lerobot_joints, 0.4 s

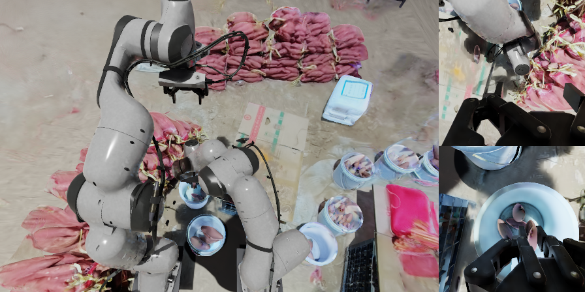R joints 33 51 3 -105 11 142 26, 435 118 238, -27 0 -96, 4 100 -1, 22. L joints -4 -2 -10 -78 -2 72 -15, 473 99 918, -8 0 -100, 0 100 0, 89. Camera -106 -26 1547, 54 0 -84, 4 -100 2
{"right_j1.pos": 32.7, "right_j2.pos": 51.1, "right_j3.pos": 2.8, "right_j4.pos": -105.1, "right_j5.pos": 11.2, "right_j6.pos": 142.4, "right_j7.pos": 26.2, "right_grip.pos": 25, "left_j1.pos": -3.9, "left_j2.pos": -2.0, "left_j3.pos": -10.0, "left_j4.pos": -78.2, "left_j5.pos": -1.5, "left_j6.pos": 71.5, "left_j7.pos": -15.3, "left_grip.pos": 100}

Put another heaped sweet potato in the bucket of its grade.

{"right_j1.pos": 33.0, "right_j2.pos": 62.3, "right_j3.pos": 3.0, "right_j4.pos": -97.8, "right_j5.pos": 11.0, "right_j6.pos": 147.5, "right_j7.pos": 25.5, "right_grip.pos": 0, "left_j1.pos": -3.9, "left_j2.pos": -2.0, "left_j3.pos": -10.0, "left_j4.pos": -78.2, "left_j5.pos": -1.5, "left_j6.pos": 71.5, "left_j7.pos": -15.3, "left_grip.pos": 100}
